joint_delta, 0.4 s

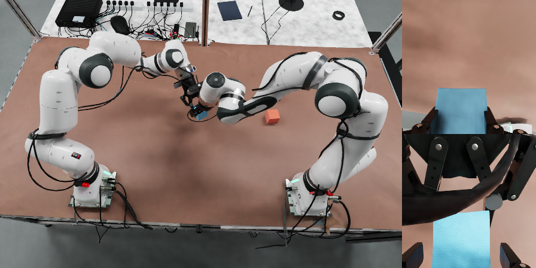R joints 30 20 28 -121 -30 150 48, 337 7 142, 21 13 -97, 54 -84 0, 89. L joints -19 40 -23 -97 -32 112 -55, 368 26 132, -62 -40 -68, 54 -84 -1, 54. Camera -313 5 1175, 45 0 -89, 3 -100 1

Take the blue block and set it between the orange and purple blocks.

R500500500500500500500457 L500500500500500500500460
